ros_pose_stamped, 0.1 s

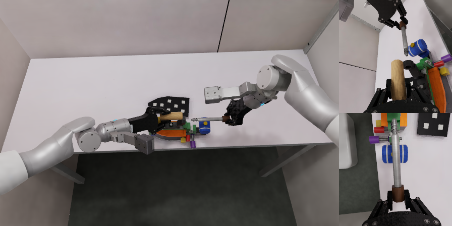R 506 -202 146, 6 27 -96, 100 2 6, 21. L 497 8 181, 40 -86 -32, -65 -2 -76, 25. Camera 147 -7 867, 47 1 -88, 0 -100 -1
right_pose: {position: {x: 0.5061, y: -0.2025, z: 0.1458}, orientation: {x: -0.689, y: -0.712, z: -0.116, w: 0.073}}
right_gripper: {position: 0.0208}
left_pose: {position: {x: 0.4968, y: 0.0083, z: 0.1812}, orientation: {x: 0.417, y: -0.696, z: 0.582, w: 0.057}}
left_gripper: {position: 0.0247}

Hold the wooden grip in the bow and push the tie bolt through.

right_pose: {position: {x: 0.5061, y: -0.2025, z: 0.1457}, orientation: {x: -0.689, y: -0.712, z: -0.116, w: 0.073}}
right_gripper: {position: 0.0000}
left_pose: {position: {x: 0.4958, y: 0.0074, z: 0.1783}, orientation: {x: 0.417, y: -0.697, z: 0.580, w: 0.060}}
left_gripper: {position: 0.0000}
